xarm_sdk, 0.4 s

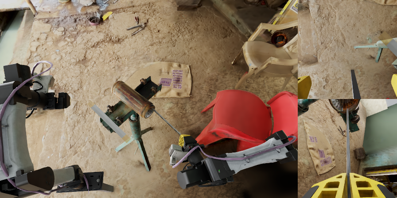R 133 -172 874, 92 28 -26, 34 -28 90, 3. L 272 357 992, 42 0 -91, 1 -100 0, 94. Camera -92 -19 1583, 52 -2 -86, -6 -100 -1
right.set_servo_cartesian([132.9, -172.1, 873.7, 106.1, -21.0, 101.2])
right.set_gripper_position(30)
left.set_servo_cartesian([272.1, 357.2, 991.8, 179.7, -24.9, 0.8])
left.set_gripper_position(850)

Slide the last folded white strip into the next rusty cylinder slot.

right.set_servo_cartesian([134.5, -168.8, 870.3, 106.9, -20.5, 101.3])
right.set_gripper_position(0)
left.set_servo_cartesian([272.0, 357.2, 991.8, 179.7, -24.9, 0.8])
